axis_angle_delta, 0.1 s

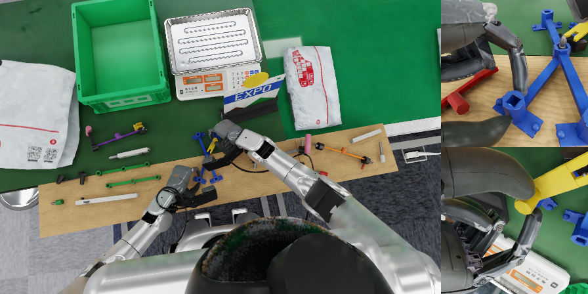R 395 3 41, 5 16 -99, 89 44 12, 12, tips 62 144 96, 66 139 130, 26 100 80, 23 99 84, 8 124 87. L 263 73 17, 9 -46 -88, -97 18 -19, 18, tips 38 -136 106, 22 -135 144, -11 -109 87, -17 -111 85, -26 -133 88. Camera 155 10 1008, 22 -3 -98, -13 -99 0

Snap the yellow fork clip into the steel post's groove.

right position: -0.1 0.0 0.1; gripper: 0.0; thumb: 0.0 0.0 0.0
left position: 0.0 0.0 0.0; gripper: 0.0; thumb: 0.0 0.0 0.0
